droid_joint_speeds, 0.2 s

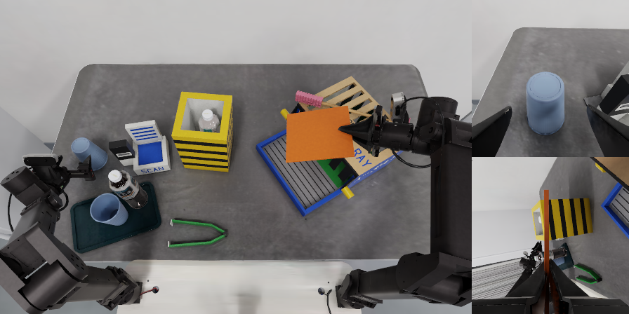R joints -15 89 92 -70 -67 22, 349 -237 321, 39 84 -38, -17 -34 -93, 4. L joints 44 86 41 10 39 23, 353 492 126, 87 0 -49, 1 -100 2, 85. Camera 2 8 893, 43 1 -90, 2 -100 0

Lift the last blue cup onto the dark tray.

[0.00, 0.00, 0.00, 0.00, 0.00, 0.00, 1.00, -0.01, 0.09, -0.01, 0.09, -0.05, 0.00, 0.02]
